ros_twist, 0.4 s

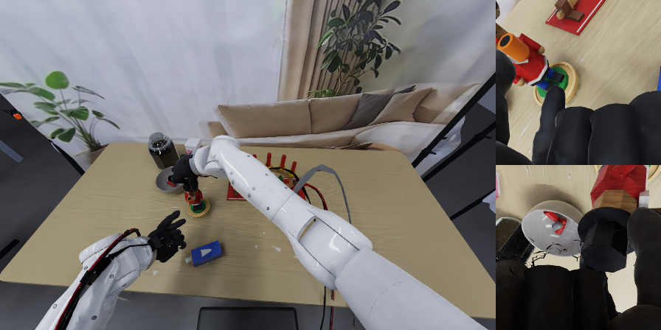R 492 195 173, -20 16 -97, -59 -80 -1, 37, tips 5 -124 206, 16 -164 197, -4 -128 129, 4 -129 100, 23 -132 101. L 369 205 149, 94 -33 1, 0 -2 -100, 35, tips -20 137 197, -7 176 190, -21 138 96, -6 135 87, 11 128 81. Camera 90 -17 708, 67 1 -74, 1 -100 -1

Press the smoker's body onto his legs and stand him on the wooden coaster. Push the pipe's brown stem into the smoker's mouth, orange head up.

right_twist: {linear: {x: -0.029, y: -0.041, z: 0.097}, angular: {x: 0.00, y: 0.01, z: 0.00}}
right_gripper: {position: 0.041}
right_thumb: {thumb_x: 0.000, thumb_y: 0.000, thumb_z: 0.000}
right_index: {index_x: 0.000, index_y: 0.000, index_z: 0.000}
right_middle: {middle_x: 0.000, middle_y: 0.000, middle_z: 0.000}
right_ring: {ring_x: 0.000, ring_y: 0.000, ring_z: 0.000}
right_little: {little_x: 0.000, little_y: 0.000, little_z: 0.000}
left_twist: {linear: {x: 0.002, y: 0.003, z: -0.002}, angular: {x: 0.01, y: 0.01, z: 0.01}}
left_gripper: {position: 0.039}
left_thumb: {thumb_x: 0.000, thumb_y: 0.000, thumb_z: 0.000}
left_index: {index_x: 0.000, index_y: 0.000, index_z: 0.000}
left_middle: {middle_x: 0.000, middle_y: 0.000, middle_z: 0.000}
left_ring: {ring_x: 0.000, ring_y: 0.000, ring_z: 0.000}
left_little: {little_x: 0.000, little_y: 0.000, little_z: 0.000}
